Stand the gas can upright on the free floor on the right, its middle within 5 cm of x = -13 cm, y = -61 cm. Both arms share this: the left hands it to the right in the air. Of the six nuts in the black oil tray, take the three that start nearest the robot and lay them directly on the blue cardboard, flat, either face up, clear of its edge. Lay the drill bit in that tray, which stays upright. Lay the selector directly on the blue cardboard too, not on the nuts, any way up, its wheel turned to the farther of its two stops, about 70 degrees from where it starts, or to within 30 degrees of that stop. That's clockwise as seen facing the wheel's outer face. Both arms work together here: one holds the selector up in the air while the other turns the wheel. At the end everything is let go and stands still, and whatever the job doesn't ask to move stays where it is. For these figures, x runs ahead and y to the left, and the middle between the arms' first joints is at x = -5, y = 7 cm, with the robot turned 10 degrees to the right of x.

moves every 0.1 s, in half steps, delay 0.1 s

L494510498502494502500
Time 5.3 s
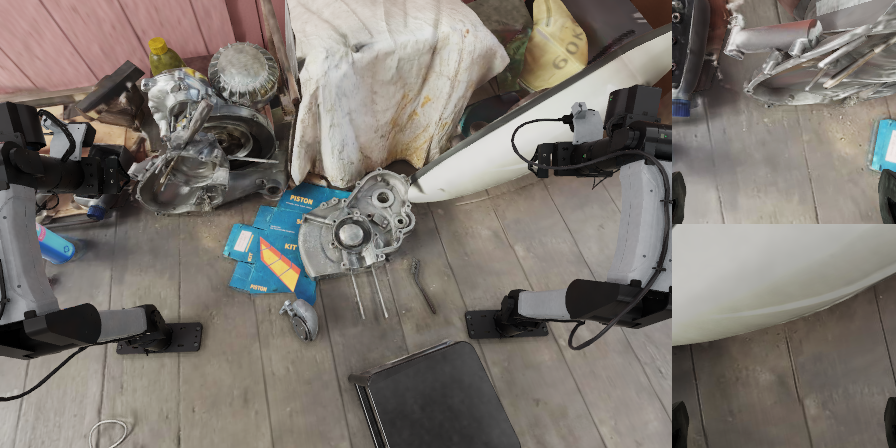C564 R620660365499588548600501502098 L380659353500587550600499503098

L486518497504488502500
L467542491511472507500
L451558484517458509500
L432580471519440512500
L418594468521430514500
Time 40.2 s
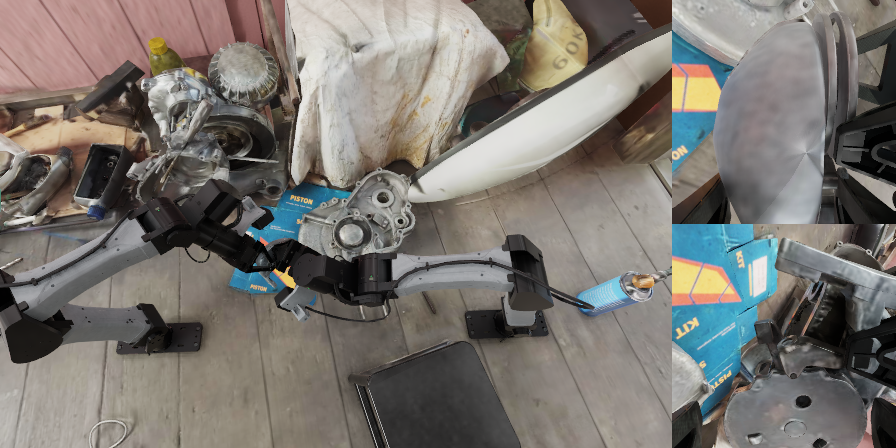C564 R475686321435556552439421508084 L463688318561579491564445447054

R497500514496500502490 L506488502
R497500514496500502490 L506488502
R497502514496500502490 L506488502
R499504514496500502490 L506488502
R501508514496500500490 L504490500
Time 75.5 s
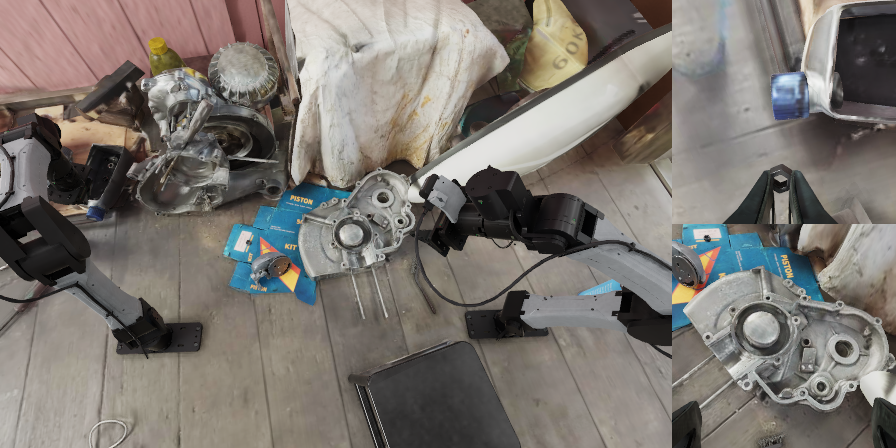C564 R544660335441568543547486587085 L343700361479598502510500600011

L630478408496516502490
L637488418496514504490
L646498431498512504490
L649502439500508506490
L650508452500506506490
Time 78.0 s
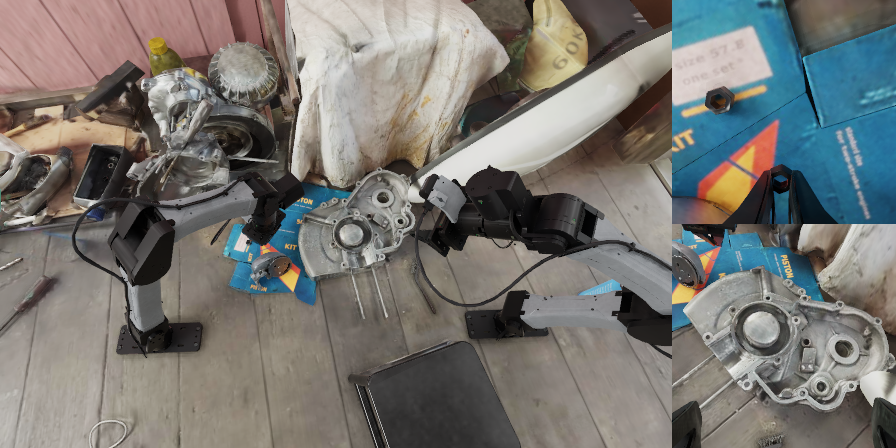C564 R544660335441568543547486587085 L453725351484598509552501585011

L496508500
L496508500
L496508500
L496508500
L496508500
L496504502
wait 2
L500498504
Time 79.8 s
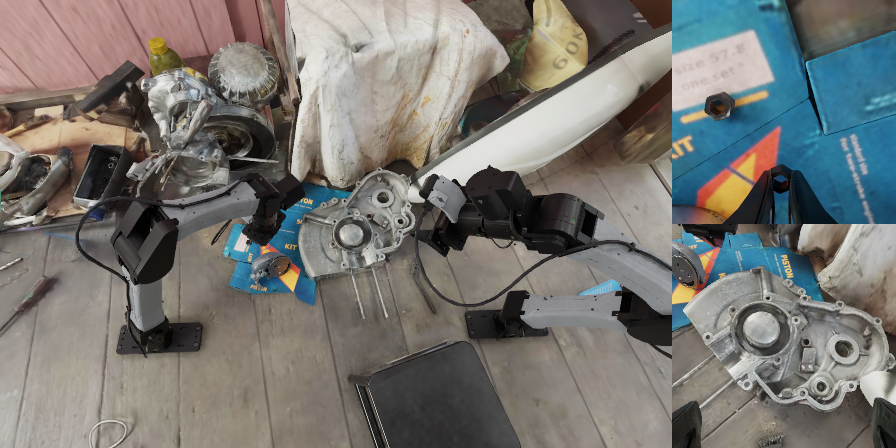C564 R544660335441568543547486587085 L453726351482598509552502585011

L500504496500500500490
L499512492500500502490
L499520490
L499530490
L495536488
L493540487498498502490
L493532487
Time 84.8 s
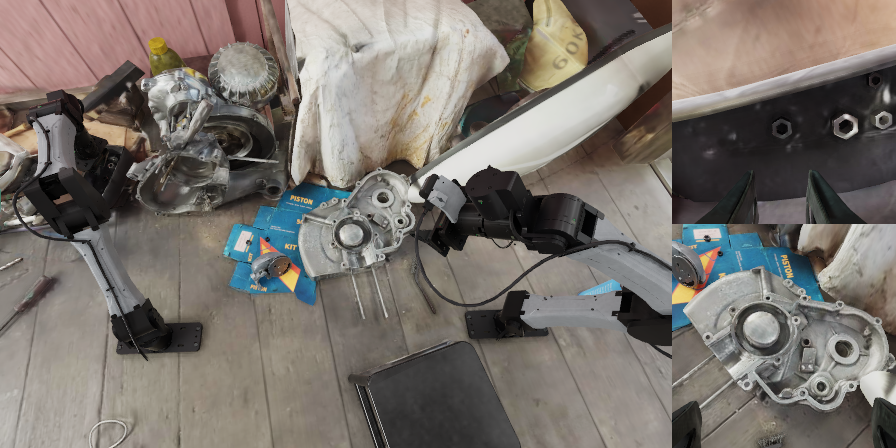C564 R544660335441568543547486587085 L330719399475597506523500597027

L492498497
L492496499
L494496498
L494496500
L494498498
L494498498
L494498498
L494498498
L494498498
L494498498
L494500498
L492500499504502498500
L490500503506502498500
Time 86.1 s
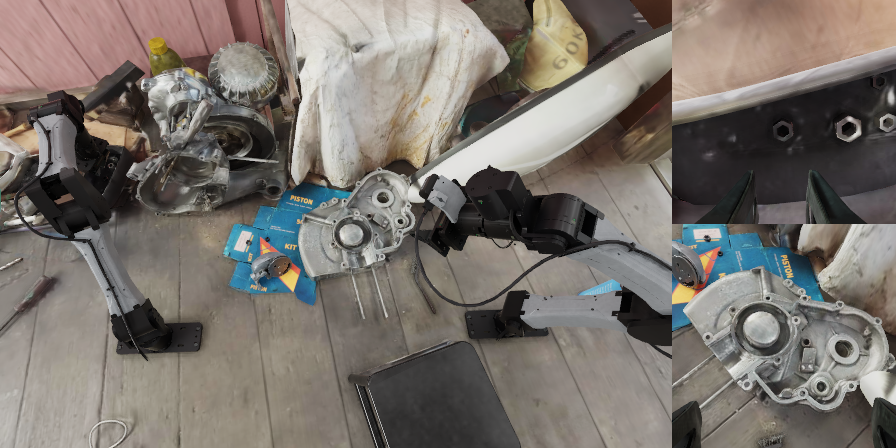C564 R544660335441568543547486587085 L330718399475597506522499597027

L488510499506502496500
L488518495504502494500
L491530489503502492500
L491536491503502490500
L493536491501504492500
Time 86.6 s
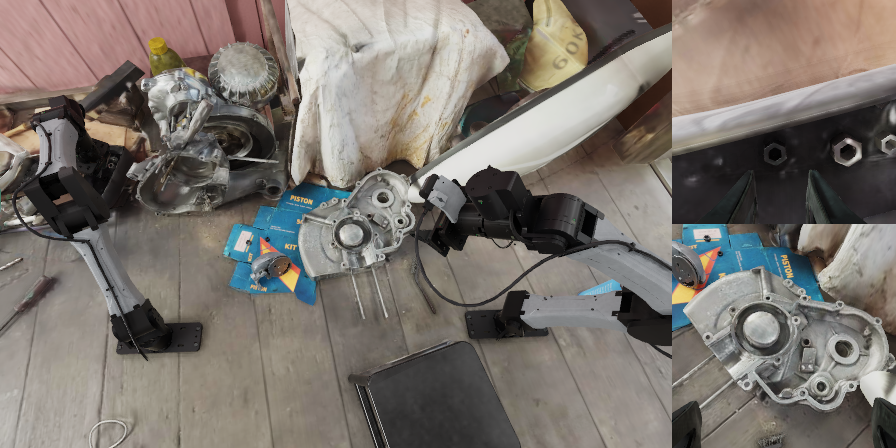C564 R544660335441568543547486587085 L328725400476597508522497598027

L492532495503504492500
L494532494500504494500
L495534492498504494500
L497530490498502494500
L497528490498502494500
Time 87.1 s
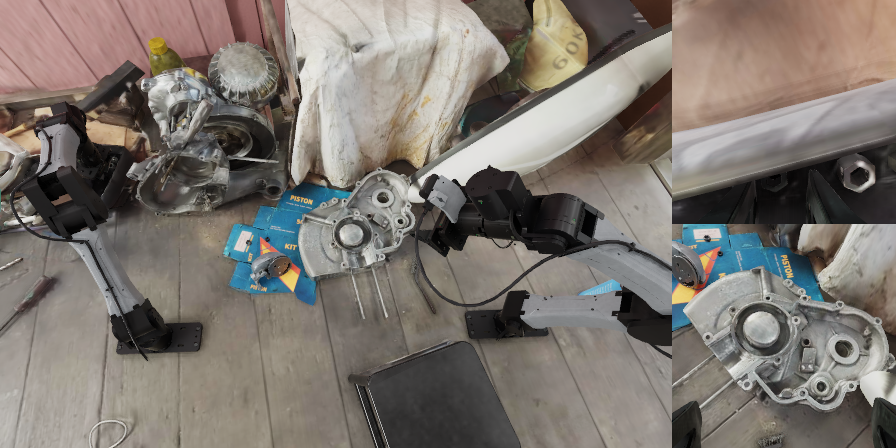C564 R544660335441568543547486587085 L327728401476596511522495597027

L499526488497502492500
L499520488496502494500
L499518490496502494472
L499516490498502494472
L499516490498502494492
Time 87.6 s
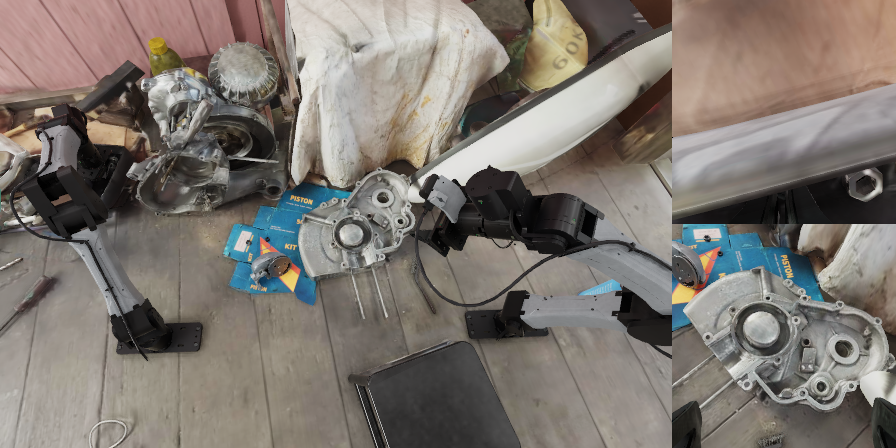C564 R544660335441568543547486587085 L326729400476596510522495597000

L501516490498504494500
L501516490498504494500
L501516490498502494500
L509500493498502494500
L516484495498502494500
L523458494
L522430496502500498500
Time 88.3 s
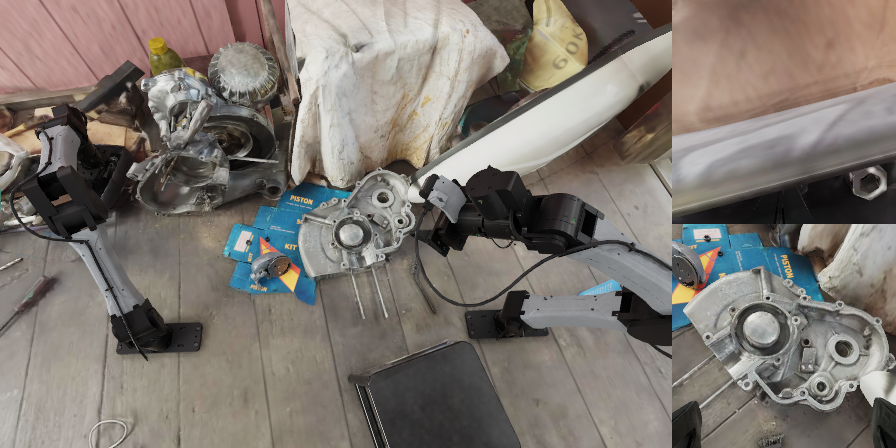C564 R544660335441568543547486587085 L328729398478597506522499597000

L518404499508500501500
L520386496508500503500
L514374475510500505500
L503366460511500507500
L512372429512500505500
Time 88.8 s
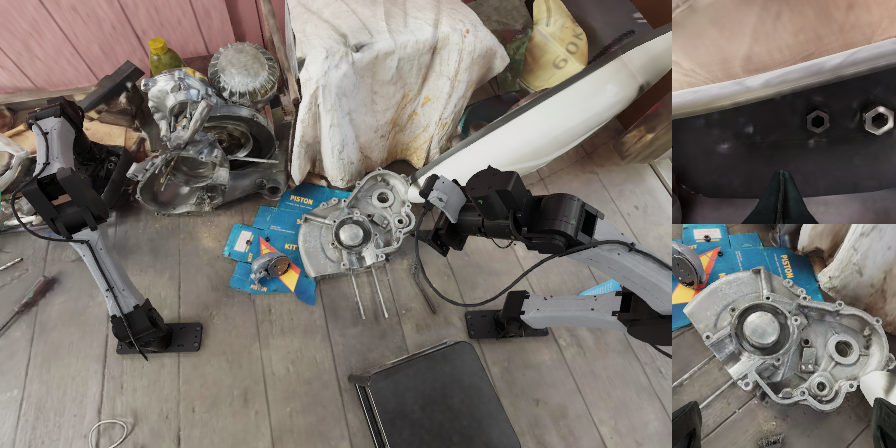C564 R544660335441568543547486587085 L331716395479598505522500597000

L525392406506500502500
L542418373504500498500
L551434360506502496500
L578446352504502494500
L599454357506504494500
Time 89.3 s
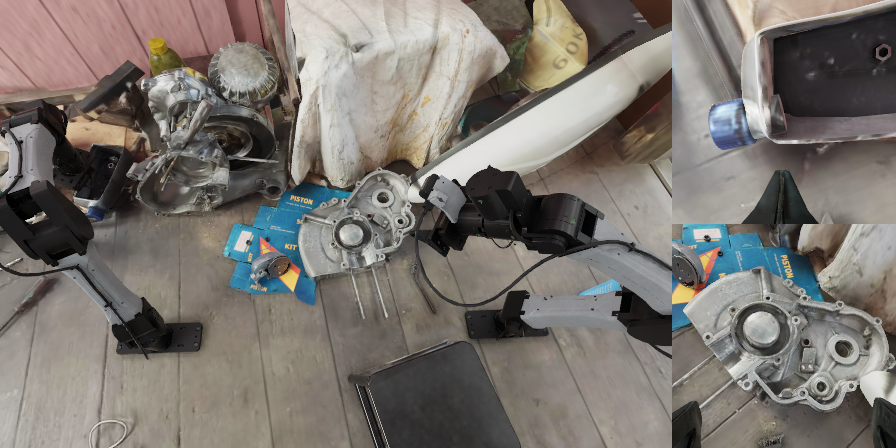C564 R544660335441568543547486587085 L341701369480598503521502598000

L626468371506506496500
L644480383504508498500
L670492407504510498500
L683500418504508496500
L692510437502504496500
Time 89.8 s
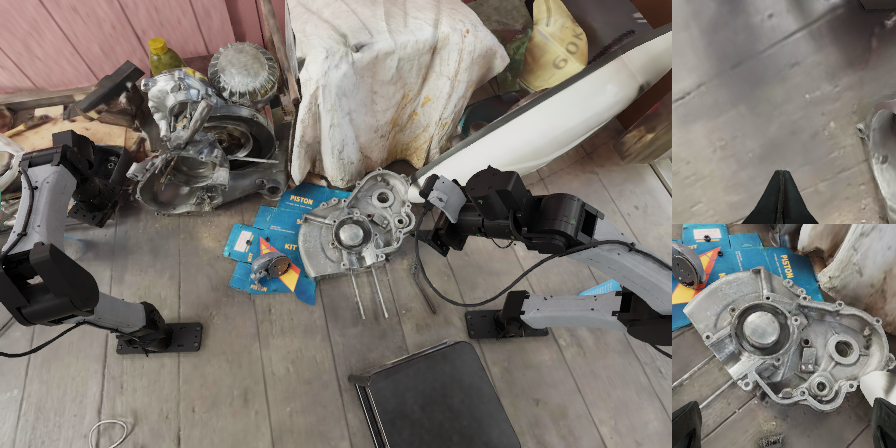C564 R544660335441568543547486587085 L369697348481598506531501595000

L691516449502500496500
L691530471500494496500
L690538487498490496500
L686548509496488496500
L688544529498488496500
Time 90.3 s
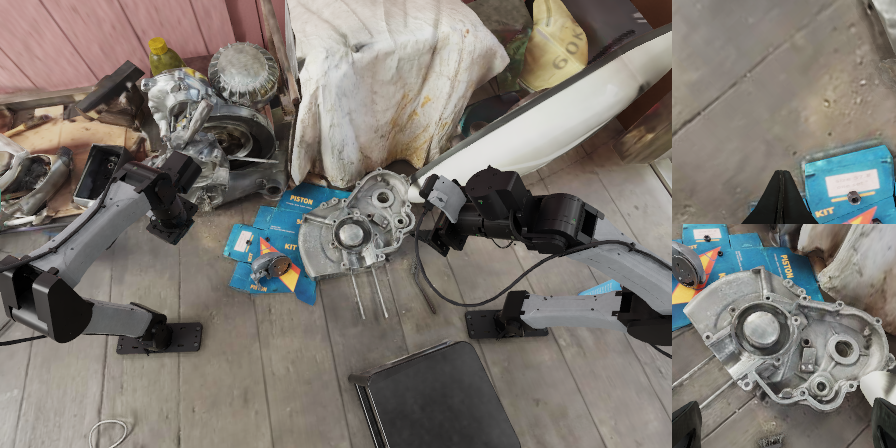C564 R544660335441568543547486587085 L415704342482598505545504589000

L687540545503490492500
L683540546503492490500
L655550540501492490500
L634556535501494492500
L597562522499494492500
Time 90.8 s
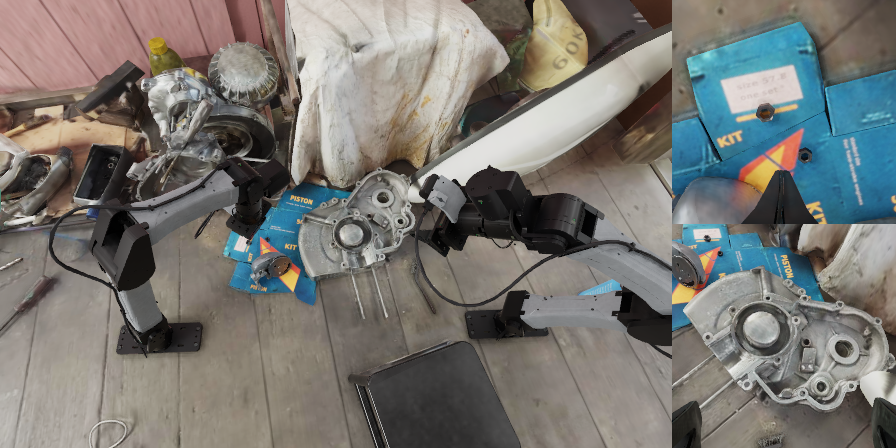C564 R544660335441568543547486587085 L448714351482598506546503589000

L575564514498496494500
L543546509498496498500
L527528512502498502500
L515508511
L511498509
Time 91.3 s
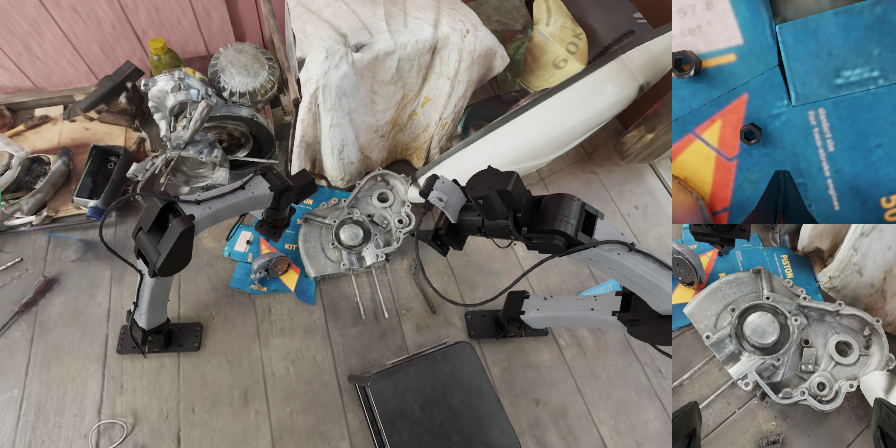C564 R544660335441568543547486587085 L460726354481598506545504589000

L508496507
L508496505
L506498502
L506498502
L506498502
L506498502
L506498502
L506498502
L506498502
L506498502
L504498502
hold
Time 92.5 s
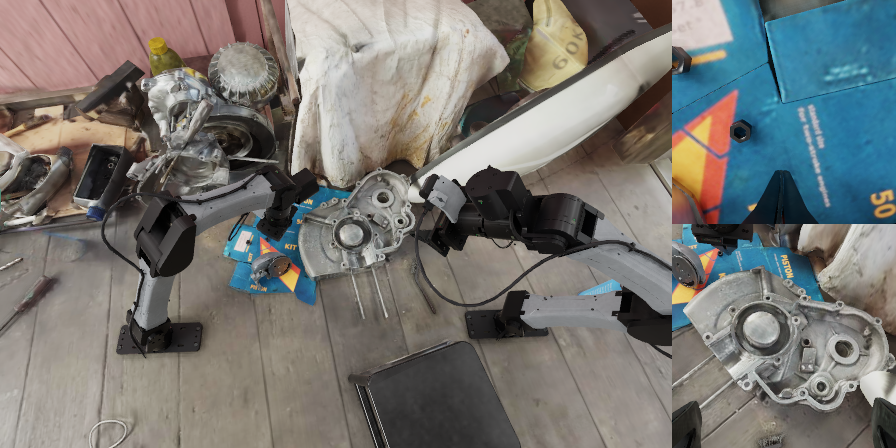C564 R544660335441568543547486587085 L461725355482598507545502590000

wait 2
L496488502500500498514
L490476503500500498506
L478454500
L472430496
L441416483500500498510
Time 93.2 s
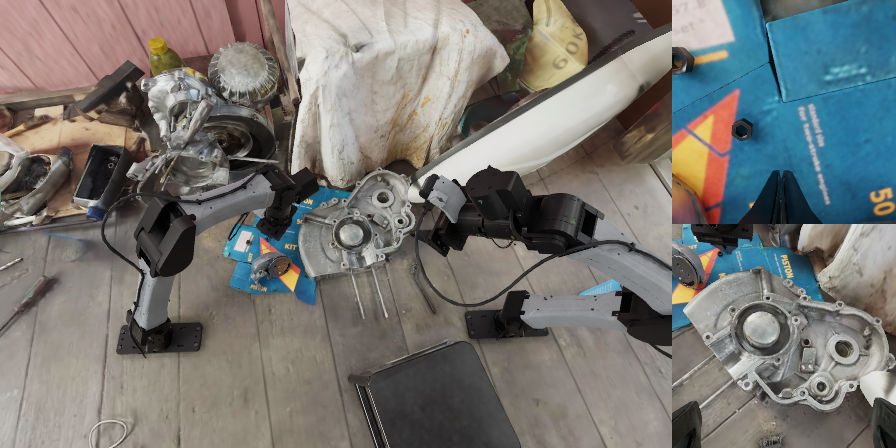C564 R544660335441568543547486587085 L459724354479598505544505589002

L418404477502500496510
L374408464502498494509
L341424449500498498500
L318436444498498500506
L310442439498498500500
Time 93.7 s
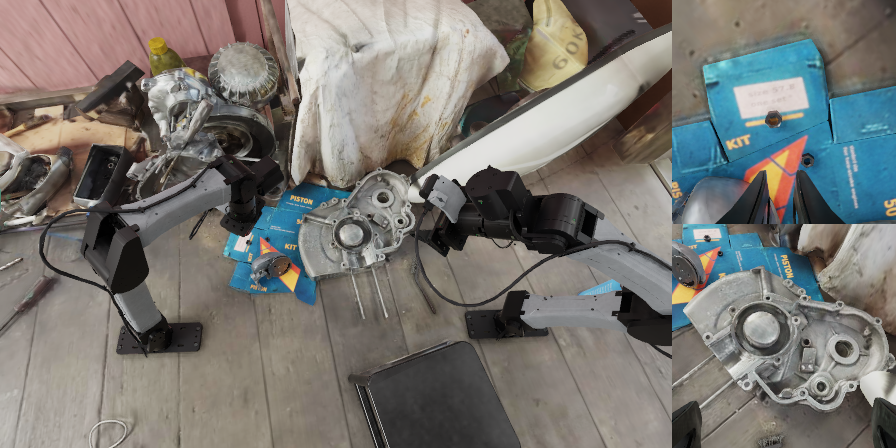C564 R544660335441568543547486587085 L440709349482598506540501591016

L308450443498500500505
L311456449498502500500
L314466467498506500500
L317476480498508498500
L315482502498512500500
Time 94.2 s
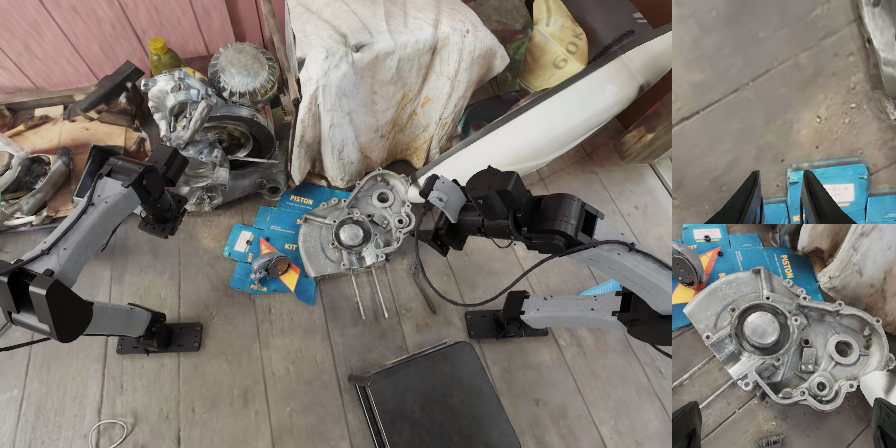C564 R544660335441568543547486587085 L395696344484598508527497596022

L316484518496516500500
L322486538498520500500
L325490555500520500500
L346502568502518500500
L361506581504516500500
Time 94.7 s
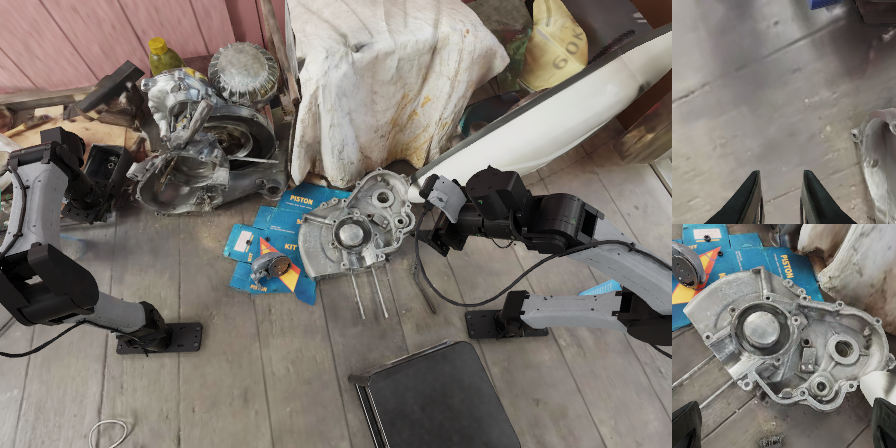C564 R544660335441568543547486587085 L355695352481598506523498597022

L390514602506512502500
L405520617510506505500
L435530639513504507500
L452536653513504507500
L467542640510502505500
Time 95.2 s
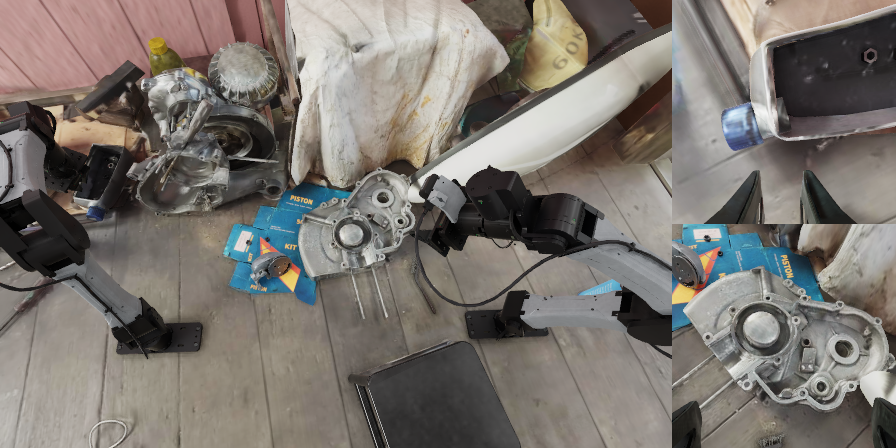C564 R544660335441568543547486587085 L336700376478597512526494596022

L476548625508500505500
L479550589502498502500
L477552560496496500500
L478550528492496497500
L477550510490498497500
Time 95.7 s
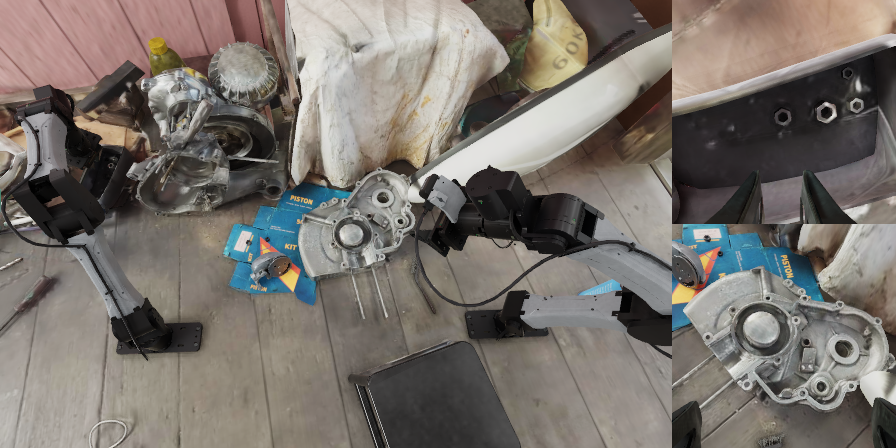C564 R544660335441568543547486587085 L330713400477596514527492596022

L486538497490498499500
L494528496490498499500
L496514494492498499500
L496506494
L496502494
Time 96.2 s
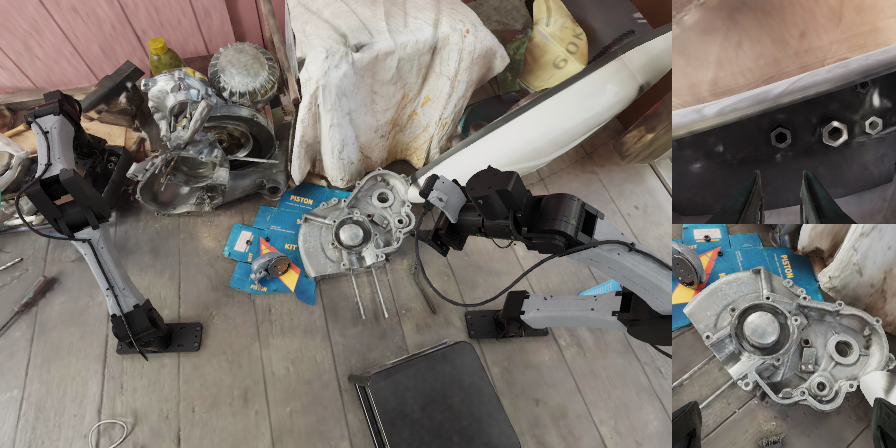C564 R544660335441568543547486587085 L329719401478597510526497596022

L497500492
L497500492
L497500492
L497500492
L497500492
L499500492
L498500494
L498500494
L498500496
L498502496
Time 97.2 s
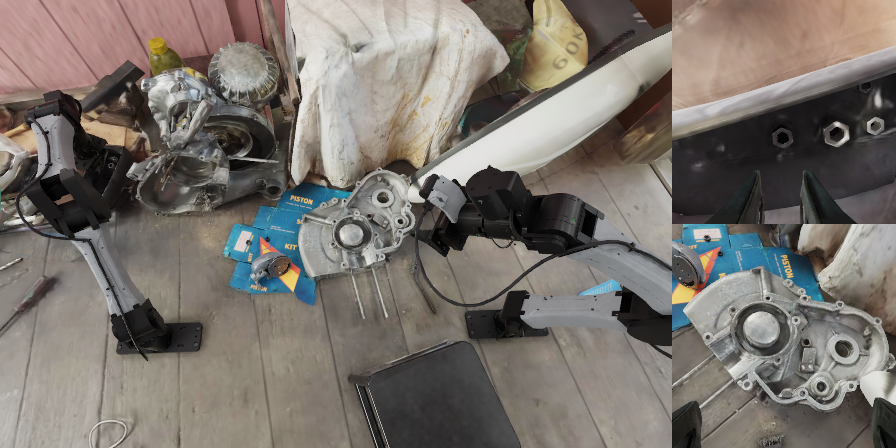C564 R544660335441568543547486587085 L329719401478597509526497596022

L498502496
L498502494
L498502494
L501510492
L501518490498500498500
L501530486
L501526486498500494500
L503528488498502494505
L501530490500502494505
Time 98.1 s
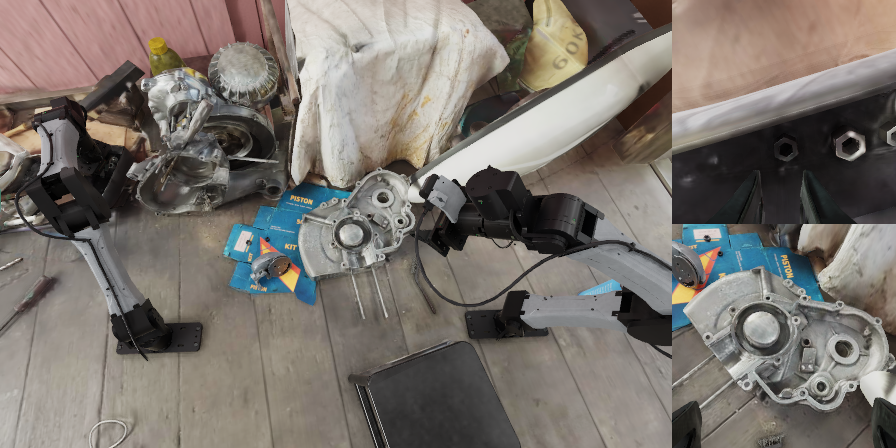C564 R544660335441568543547486587085 L329725400478597508526498597023

L499536488498502494500
L497536488498502494500
L495530490
L495534486496502494500
L497530484496502494500
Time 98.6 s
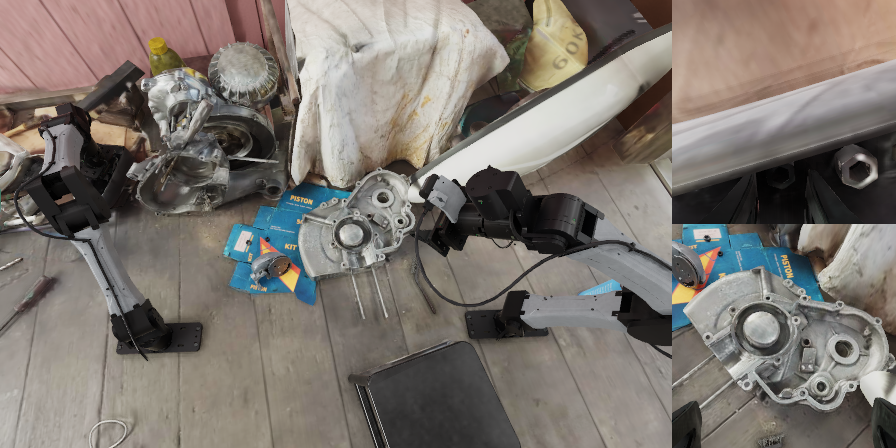C564 R544660335441568543547486587085 L328730401478597509526497597026

L499530484496502494500
L501528482494502494500
L503524482494502494500
L501524482494502494473
L501524482494502494473
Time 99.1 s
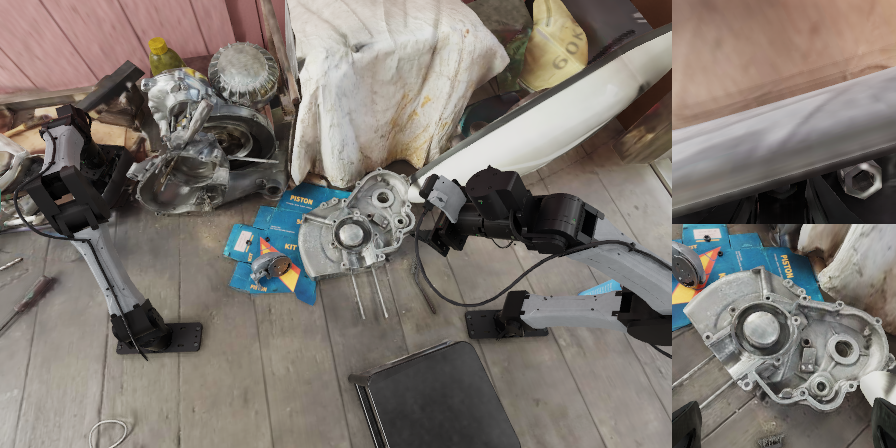C564 R544660335441568543547486587085 L328731401478597510526496597013

L503524484494502494487
L503524484494502494487
L503524484494502494487
L507506490498502494490
L510486497500502496490
L516468497
L520448498
L520422504
L515402509510500503490
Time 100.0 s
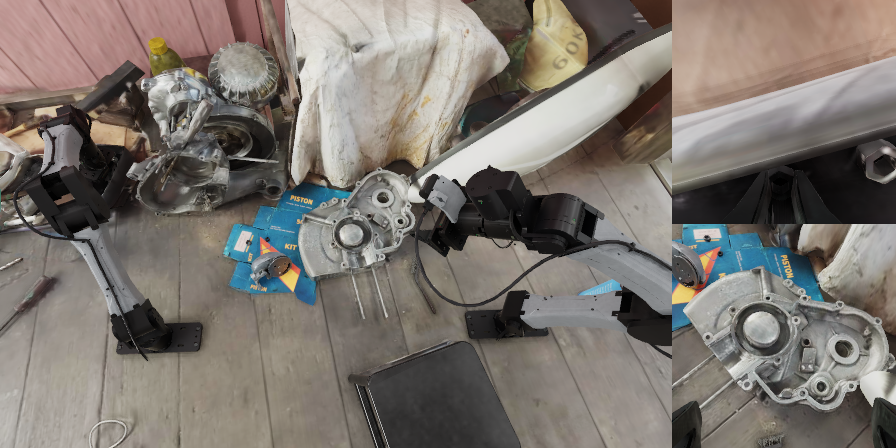C564 R544660335441568543547486587085 L329728398480598505526500597013

L522404502510500503490
L527410494510500501490
L518404481516500501490
L508394473520500504490
L508400469522502504490
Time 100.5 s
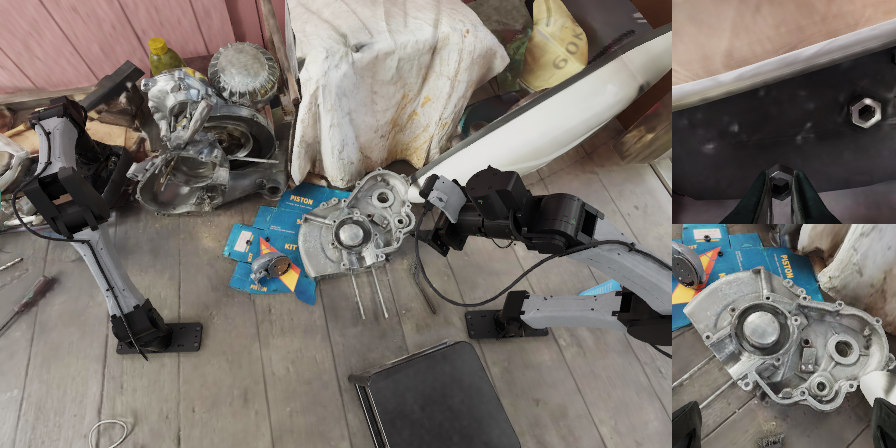C564 R544660335441568543547486587085 L333718396481598506526499597013

L508414469518502503490
L504428478514500505490
L495436490510500507490
L494448496508500507490
L494452496508500507490
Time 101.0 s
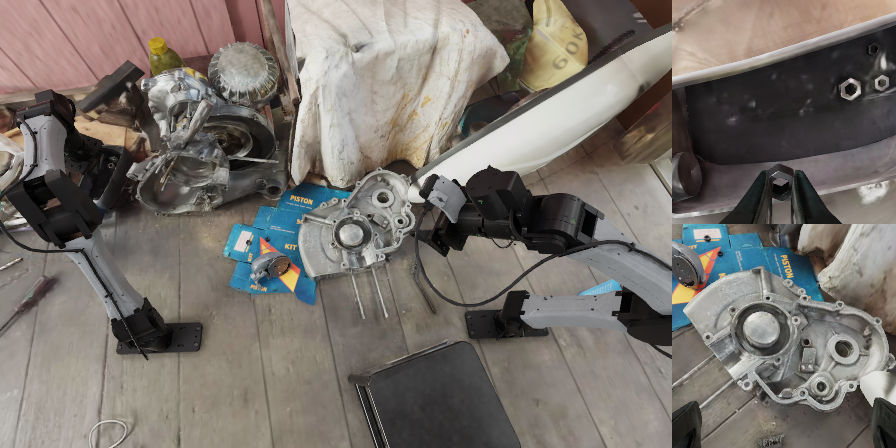C564 R544660335441568543547486587085 L334710393479597511526494596013

L494452500510500507490
L494452500510500507490
L494452498510500507490
L494452498510500507490
L494452498510500507490
L494452498510500507490
L494454498510500507490
L494458498508500507490
L494472498504500504490
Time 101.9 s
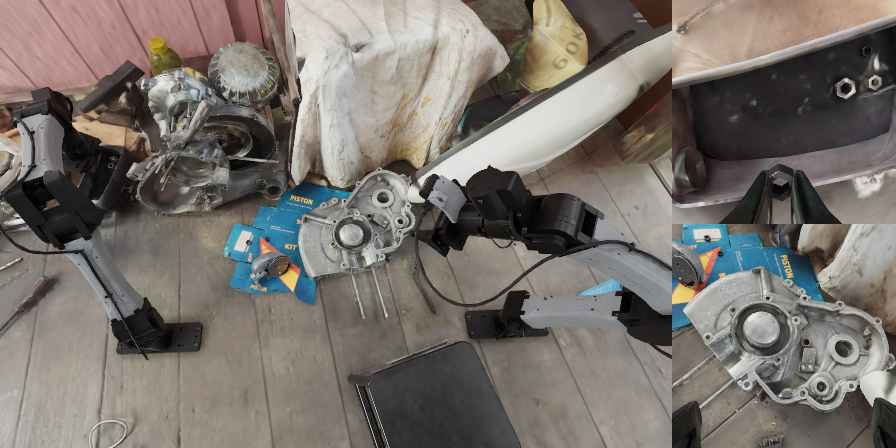C564 R544660335441568543547486587085 L334706393477596515526492596013

L496488498
L496490500
L496490500
L496490500
L496492500
L496492500
L496492500
L496492500
L496492500
L496492500
L496494500
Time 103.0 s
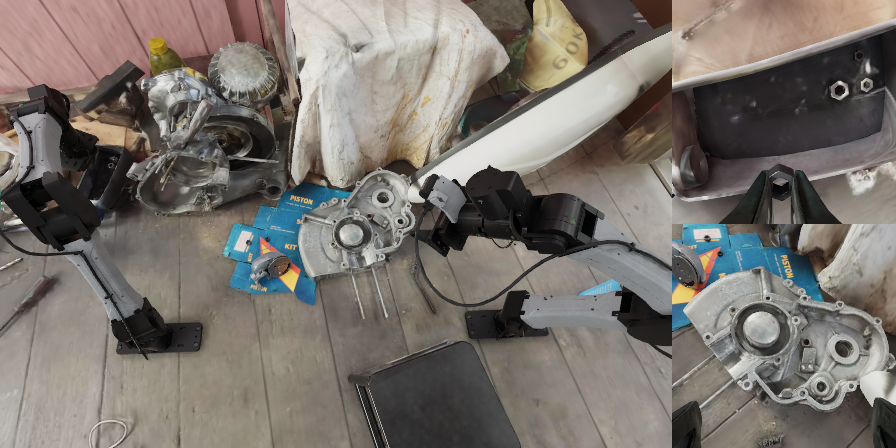C564 R544660335441568543547486587085 L334705393476596515526491596013

hold
hold
hold
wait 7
L507500485
L510496469498500498490
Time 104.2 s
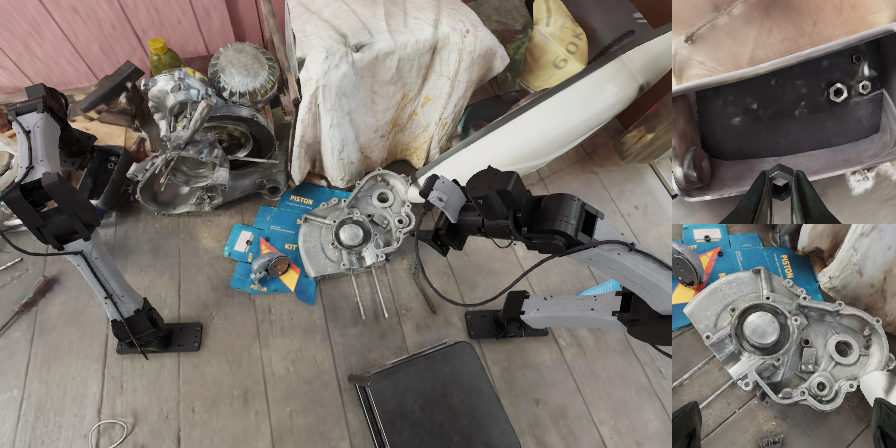C564 R544660335441568543547486587085 L333704393476596515526491596013

L526488424494498498490
L537474389492498497490
L555464358490498495490
L564460347490498497490
L584474352490500497490
